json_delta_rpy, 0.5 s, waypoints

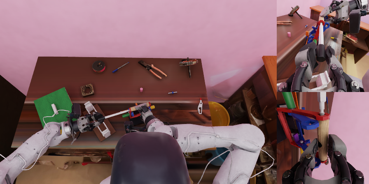R 442 -10 197, 77 40 -51, 48 17 86, 21. L 385 186 194, 31 -95 2, -92 -29 27, 18. Camera 78 14 1111, 45 -2 -90, -1 -100 1

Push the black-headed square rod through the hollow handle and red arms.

{"right": {"position": {"x": 0.1, "y": 0.0, "z": 0.5}, "rotation": {"roll": 0.0, "pitch": -0.1, "yaw": 0.0}, "grip": 0.00}, "left": {"position": {"x": 2.2, "y": -7.3, "z": 0.0}, "rotation": {"roll": 0.1, "pitch": 0.1, "yaw": 0.0}, "grip": 0.00}}
